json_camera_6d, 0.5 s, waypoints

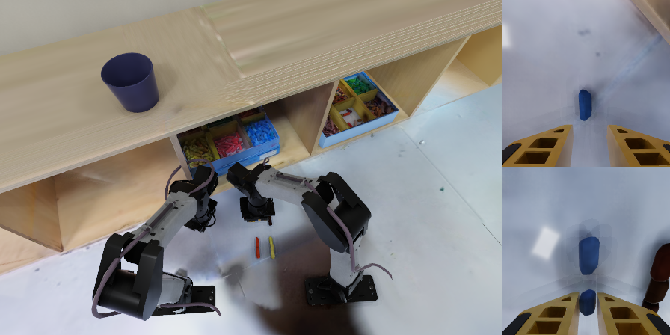R 17 164 940, -1 56 83, 100 -6 5, 10. L -152 164 909, -5 40 92, 41 -83 38, 22. Camera 913, 0 -50 -86
{"right": {"position": [0.017, 0.164, 0.940], "rotation": [-0.084, -0.827, 0.556, 0.996, -0.065, 0.054], "gripper": 0.010}, "left": {"position": [-0.152, 0.164, 0.909], "rotation": [-0.909, -0.397, 0.124, 0.413, -0.827, 0.381], "gripper": 0.022}}

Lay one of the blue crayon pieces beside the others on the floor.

{"right": {"position": [0.017, 0.159, 0.943], "rotation": [-0.064, -0.846, 0.530, 0.998, -0.050, 0.041], "gripper": 0.000}, "left": {"position": [-0.154, 0.163, 0.890], "rotation": [-0.912, -0.389, 0.130, 0.410, -0.848, 0.335], "gripper": 0.024}}
